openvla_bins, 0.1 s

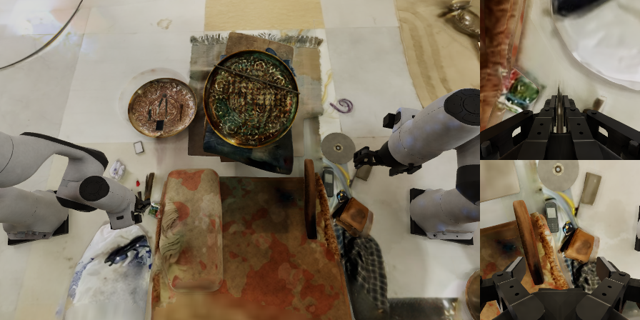R 368 24 726, 0 33 94, 97 21 -8, 85. L -375 186 996, 1 34 94, -96 25 -8, 7. Camera 1017, -1 -34 -94

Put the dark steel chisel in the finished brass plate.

128 128 128 128 128 128 255 128 119 115 128 128 128 1
